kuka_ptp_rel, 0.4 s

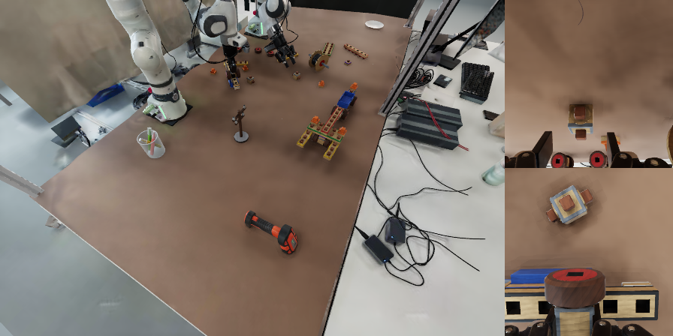R joints 45 -4 21 -159 3 155 18, 160 -173 82, 1 0 -100, 71 -70 0, 32. L joints -40 21 -13 -135 129 147 29, 398 108 65, 71 -26 -66, 34 94 0, 54. Camera 821 -1087 765, -29 48 -83, 87 49 -2

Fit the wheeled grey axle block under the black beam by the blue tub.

R: GRIP(0.4)
L: GRIP(53.1)
